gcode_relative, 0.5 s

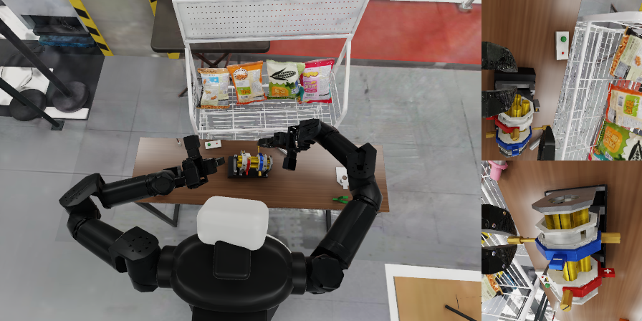R 537 -78 106, 17 65 -74, -6 76 65, 12. L 424 95 186, 50 -27 -82, 6 -94 35, 20. Camera 4 -26 1327, 35 2 -94, 5 -100 -1

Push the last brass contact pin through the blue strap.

T1 G91 G1 X0.4 Y-0.5 Z0.5 A0.0 B0.0 C0.0 S0.0
T2 G91 G1 X0.0 Y0.0 Z0.0 A0.0 B0.0 C0.0 S20.2
